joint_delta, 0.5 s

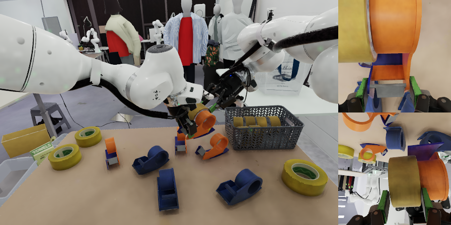R joints 1 27 2 -81 49 84 53, 598 -177 239, -34 75 -57, -85 -50 -16, 45. L joints -44 14 0 -104 6 138 13, 512 -83 182, 29 -20 -94, -85 -49 -16, 54. Camera -93 -56 569, 89 5 -45, 2 -100 -7

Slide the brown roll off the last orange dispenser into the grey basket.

R488460468546362524351460 L500500500500500500500459
